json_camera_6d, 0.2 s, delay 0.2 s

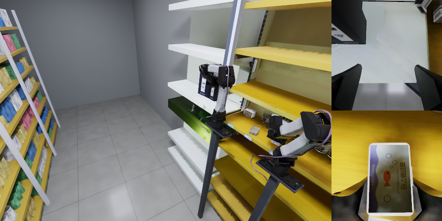R 747 189 1027, 73 15 66, 57 40 -72, 52. L 450 -205 1390, 75 31 58, 45 40 -80, 87. Camera 719, 0 -87 -49
{"right": {"position": [0.747, 0.189, 1.027], "rotation": [0.372, -0.905, -0.207, 0.569, 0.399, -0.719], "gripper": 0.052}, "left": {"position": [0.450, -0.205, 1.390], "rotation": [0.480, -0.862, -0.163, 0.452, 0.402, -0.796], "gripper": 0.087}}

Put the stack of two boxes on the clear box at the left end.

{"right": {"position": [0.723, 0.161, 1.058], "rotation": [0.327, -0.934, -0.144, 0.701, 0.343, -0.625], "gripper": 0.038}, "left": {"position": [0.451, -0.205, 1.390], "rotation": [0.480, -0.862, -0.164, 0.452, 0.403, -0.796], "gripper": 0.087}}
